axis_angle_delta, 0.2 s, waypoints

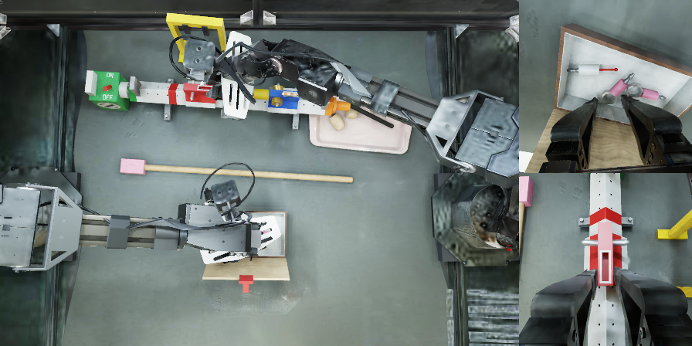R 246 92 110, 3 60 -80, 100 -7 -1, 14. L -62 32 23, -9 3 -100, 35 -94 -6, 30. Camera -1 4 897, 10 -1 -99, 0 -100 1

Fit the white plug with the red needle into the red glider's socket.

right position: 0.0 0.0 0.0; gripper: 0.0
left position: 0.2 0.1 0.1; rotation: 0.25 0.10 0.96 0.5; gripper: 3.7
